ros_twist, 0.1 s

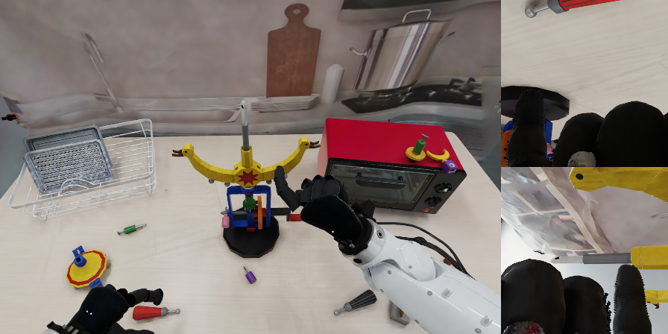R 455 -92 286, 88 38 -28, -2 -56 -83, 58, tips -28 -117 198, -19 -198 197, -4 -127 90, 6 -125 86, 10 -127 69. L 258 212 95, -4 -53 -85, 100 0 -4, 43, tips -35 132 191, -28 181 186, -11 134 94, -1 132 80, 10 126 67. Camera 95 -10 697, 69 2 -72, 0 -100 -3

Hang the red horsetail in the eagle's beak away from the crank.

right_twist: {linear: {x: 0.000, y: 0.000, z: 0.000}, angular: {x: 0.00, y: 0.00, z: 0.00}}
right_gripper: {position: 0.060}
right_thumb: {thumb_x: 0.000, thumb_y: 0.000, thumb_z: 0.000}
right_index: {index_x: 0.000, index_y: 0.000, index_z: 0.000}
right_middle: {middle_x: 0.000, middle_y: 0.000, middle_z: 0.000}
right_ring: {ring_x: 0.000, ring_y: 0.000, ring_z: 0.000}
right_little: {little_x: 0.000, little_y: 0.000, little_z: 0.000}
left_twist: {linear: {x: -0.023, y: 0.015, z: -0.024}, angular: {x: 0.06, y: 0.03, z: 0.00}}
left_gripper: {position: 0.042}
left_thumb: {thumb_x: 0.000, thumb_y: 0.000, thumb_z: 0.000}
left_index: {index_x: 0.000, index_y: 0.000, index_z: 0.000}
left_middle: {middle_x: 0.000, middle_y: 0.000, middle_z: 0.000}
left_ring: {ring_x: 0.000, ring_y: 0.000, ring_z: 0.000}
left_little: {little_x: 0.000, little_y: 0.000, little_z: 0.000}
